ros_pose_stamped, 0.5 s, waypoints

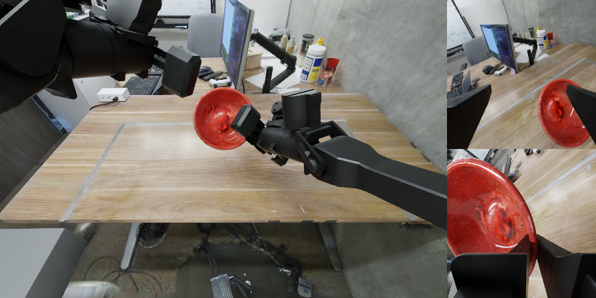R 447 -36 214, 75 48 -46, 0 -69 -72, 3. L 439 119 422, 86 -40 -32, -48 -84 -25, 86. Camera 76 27 544, 69 0 -72, -1 -100 -1
right_pose: {position: {x: 0.4466, y: -0.0363, z: 0.2136}, orientation: {x: -0.838, y: 0.160, z: -0.377, w: 0.360}}
right_gripper: {position: 0.0032}
left_pose: {position: {x: 0.4387, y: 0.1190, z: 0.4216}, orientation: {x: 0.763, y: -0.278, z: 0.581, w: 0.051}}
left_gripper: {position: 0.0860}

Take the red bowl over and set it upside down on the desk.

right_pose: {position: {x: 0.4662, y: -0.0315, z: 0.2960}, orientation: {x: -0.752, y: 0.085, z: -0.523, w: 0.393}}
right_gripper: {position: 0.0001}
left_pose: {position: {x: 0.4386, y: 0.1190, z: 0.4217}, orientation: {x: 0.763, y: -0.278, z: 0.581, w: 0.051}}
